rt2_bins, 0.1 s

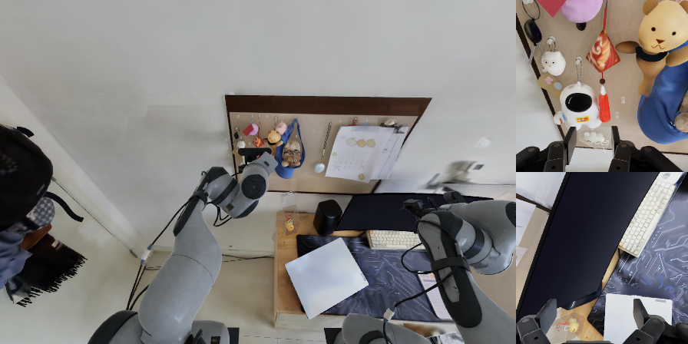R 356 -494 449, 49 1 -87, -79 -42 -45, 89. L 587 97 531, 83 0 -56, 0 -100 0, 44. Camera -63 75 1153, 70 1 -71, 0 -100 -2

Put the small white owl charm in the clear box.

0 128 128 128 128 128 128 0 139 139 137 128 126 126 127
